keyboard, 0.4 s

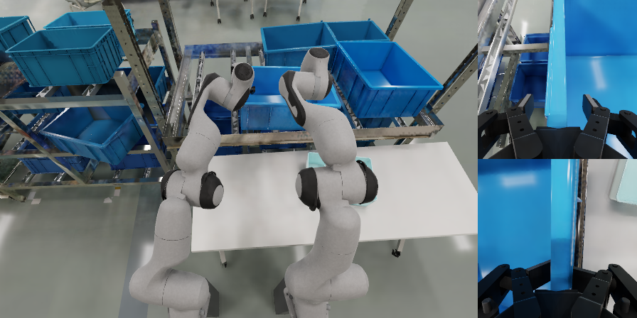R 243 882 840, -7 99 14, 2 14 -99, 1. L -20 884 947, -7 83 55, 100 7 2, 61. Camera 1182, -2 84 54, 100 3 0

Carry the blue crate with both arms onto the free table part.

R> f1 w1 x1 L> r1 s1 x61
